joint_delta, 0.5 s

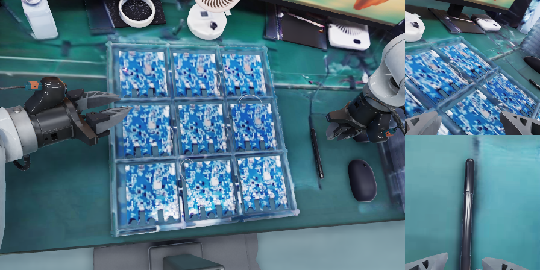R joints 1 -22 -17 -102 -3 -58 79, 330 -307 94, -24 0 -97, 0 100 0, 25. L joints 105 -50 -108 -106 -36 42 -65, 371 203 167, 41 -85 -33, -72 -53 45, 39. Camera 137 183 722, 29 -23 -93, -7 -97 22

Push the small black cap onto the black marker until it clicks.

done
